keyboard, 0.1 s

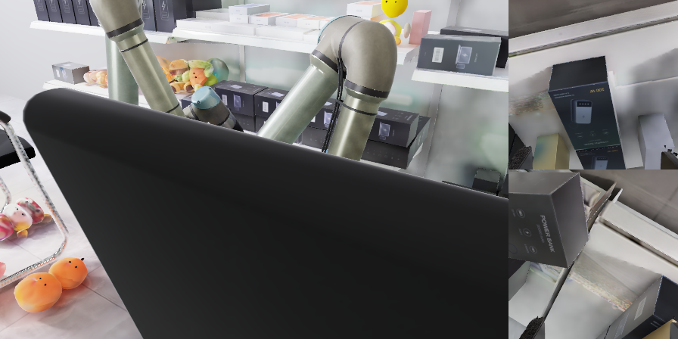R 330 687 1102, 42 76 50, -91 38 19, 84. L -17 597 1314, 44 80 42, -68 -1 73, 87. Camera 1012, 0 45 89, 100 0 0

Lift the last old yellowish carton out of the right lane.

R> d9 r2 s15 k4 q5 l3 L> d18 f21 w1 i2 q1 l1
